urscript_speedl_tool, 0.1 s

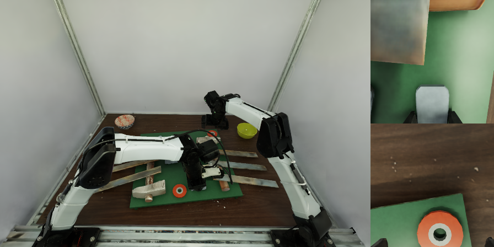R 160 579 675, -2 92 39, 100 5 -5, 88. L 60 611 348, 20 98 2, 11 0 -99, 29. Camera 665, 1 63 77, 100 -1 0

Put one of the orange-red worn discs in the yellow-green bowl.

speedl(in_tool([-0.003, 0.004, -0.002, -0.02, -0.03, 0.00]), a=5) # right
rq_move(0) # right
speedl(in_tool([0.005, -0.099, -0.066, 0.07, 0.06, 0.02]), a=5) # left
rq_move(221) # left
